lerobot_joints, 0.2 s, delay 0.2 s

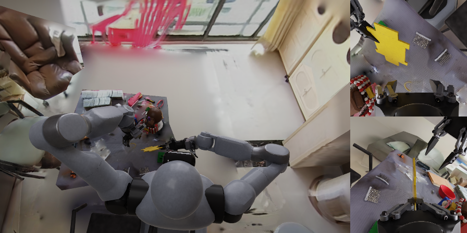R joints 7 45 -68 111 25 7 -24, 332 129 155, -3 92 -40, 82 25 52, 4. L joints 79 65 -31 -124 -37 -12 40, 329 260 215, 0 0 -100, -75 67 0, 71. Camera -130 -1 1291, 52 3 -86, 8 -100 1
{"right_j1.pos": 7.0, "right_j2.pos": 44.7, "right_j3.pos": -68.4, "right_j4.pos": 111.0, "right_j5.pos": 25.3, "right_j6.pos": 6.9, "right_j7.pos": -24.4, "right_grip.pos": 4, "left_j1.pos": 78.7, "left_j2.pos": 64.5, "left_j3.pos": -31.2, "left_j4.pos": -124.2, "left_j5.pos": -37.5, "left_j6.pos": -12.2, "left_j7.pos": 39.6, "left_grip.pos": 79}

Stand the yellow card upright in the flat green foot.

{"right_j1.pos": 9.4, "right_j2.pos": 40.1, "right_j3.pos": -64.8, "right_j4.pos": 115.7, "right_j5.pos": 39.8, "right_j6.pos": -8.1, "right_j7.pos": -31.3, "right_grip.pos": 0, "left_j1.pos": 78.7, "left_j2.pos": 64.5, "left_j3.pos": -31.2, "left_j4.pos": -124.2, "left_j5.pos": -37.5, "left_j6.pos": -12.3, "left_j7.pos": 39.6, "left_grip.pos": 80}
